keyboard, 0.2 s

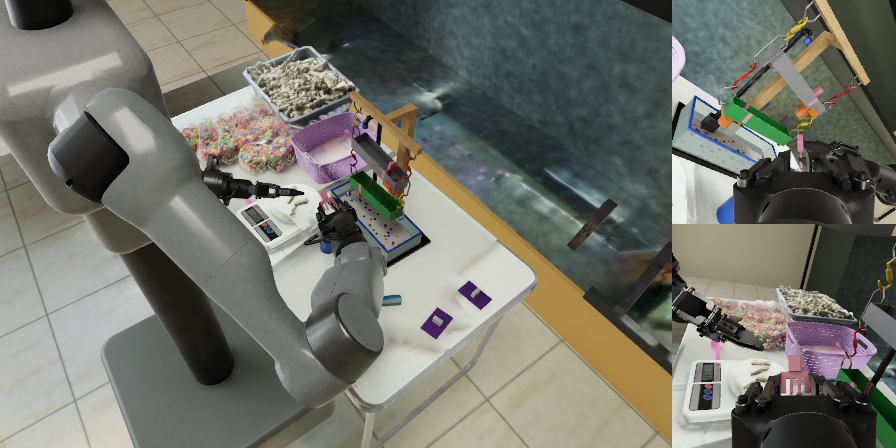R -22 874 785, -25 39 89, 91 -22 35, 36. L -91 864 808, 100 9 -2, 5 -74 -67, 21. Camera 1059, 0 77 63, 100 0 0

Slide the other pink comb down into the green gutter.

R> a5 r8 w8 i2 q2 x36 L> a1 k1 x1
